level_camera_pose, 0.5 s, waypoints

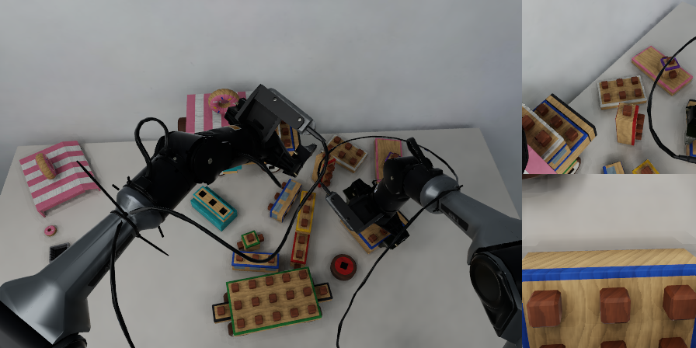R 227 762 363, -5 100 8, -55 -9 83, 98. L 42 514 411, 58 54 61, 70 6 -72, 99. Camera 800, 0 84 54, 100 0 0
R557690341495600508445491583098 L510628353558554561570506428099

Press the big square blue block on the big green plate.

R557696341499600500446499584099 L510628353558554561569506428099
